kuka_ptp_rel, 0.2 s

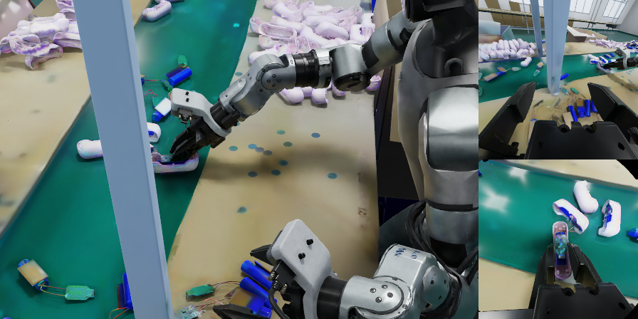R joints -52 -26 23 21 44 44 -8, 412 -111 27, 72 19 -66, 26 -97 0, 19. L joints -6 23 67 -37 -4 60 -82, 218 289 168, 90 -33 -27, -32 -94 9, 82. Camera 127 783 721, 15 -78 -60, -98 -19 0

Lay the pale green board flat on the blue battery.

R: PTP_REL {A1 -0.13, A2 -0.23, A3 0.07, A4 0.22, A5 0.02, A6 -0.18, A7 0.60}
R: GRIP(39.6)
